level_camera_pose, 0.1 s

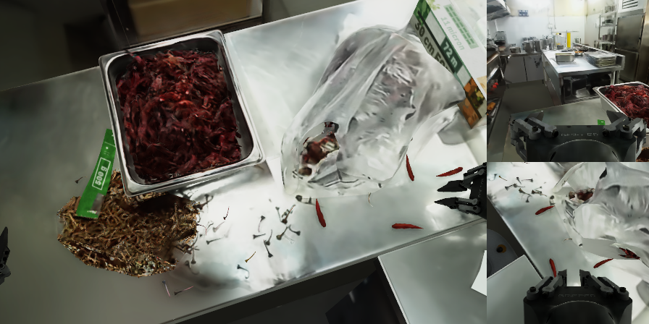R 354 808 306, -37 89 25, 34 -12 93, 21. L -401 680 209, -3 27 96, 100 2 2, 102. Camera 928, 0 91 42, 100 0 0
R589702327463589525534488593021 L400670302497527596600502502102

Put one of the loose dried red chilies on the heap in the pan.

R587707325465592518526490596020
